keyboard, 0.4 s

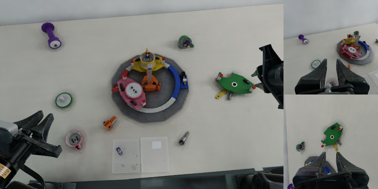R 316 525 294, -4 91 42, 28 41 -87, 25. L -253 458 162, 24 41 88, 96 3 -28, 23. Camera 695, -4 90 43, 100 4 0

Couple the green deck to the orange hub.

R> d16 f21 w12 k7 e13 j5 x1
